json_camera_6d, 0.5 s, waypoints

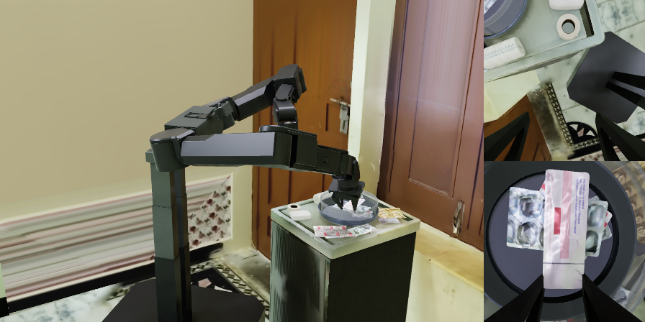R 345 151 1792, 18 81 56, 89 11 -44, 39. L 160 3 1955, 5 99 10, -98 7 -20, 71. Base. Camera 804, 0 -94 -34
{"right": {"position": [0.345, 0.151, 1.792], "rotation": [0.420, -0.575, 0.703, 0.890, 0.111, -0.441], "gripper": 0.039}, "left": {"position": [0.160, 0.003, 1.955], "rotation": [0.204, 0.084, -0.975, -0.978, 0.068, -0.199], "gripper": 0.071}, "base": [0.000, 0.000, 0.000]}

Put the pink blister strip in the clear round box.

{"right": {"position": [0.345, 0.158, 1.796], "rotation": [0.412, -0.577, 0.705, 0.893, 0.101, -0.439], "gripper": 0.034}, "left": {"position": [0.160, 0.003, 1.955], "rotation": [0.204, 0.084, -0.975, -0.978, 0.067, -0.199], "gripper": 0.070}, "base": [0.000, 0.000, 0.000]}
